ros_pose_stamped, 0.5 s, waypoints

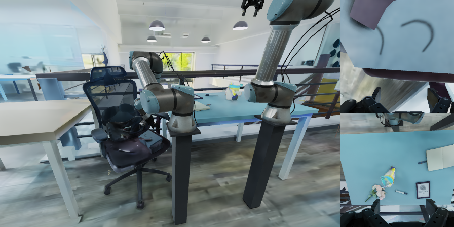R 350 -262 664, 29 -3 -96, 2 100 -3, 87. L 470 413 -221, 18 -46 -87, 85 51 -9, 88. Camera -661 506 350, 92 -18 -34, -19 -98 0
right_pose: {position: {x: 0.3495, y: -0.2623, z: 0.6639}, orientation: {x: 0.006, y: 0.989, z: -0.014, w: 0.144}}
right_gripper: {position: 0.0869}
left_pose: {position: {x: 0.4702, y: 0.4127, z: -0.2213}, orientation: {x: 0.467, y: 0.847, z: -0.161, w: 0.198}}
left_gripper: {position: 0.0876}

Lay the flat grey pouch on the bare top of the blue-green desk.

right_pose: {position: {x: 0.3497, y: -0.2623, z: 0.6637}, orientation: {x: 0.006, y: 0.989, z: -0.014, w: 0.144}}
right_gripper: {position: 0.0876}
left_pose: {position: {x: 0.4722, y: 0.4088, z: -0.2506}, orientation: {x: 0.466, y: 0.847, z: -0.162, w: 0.197}}
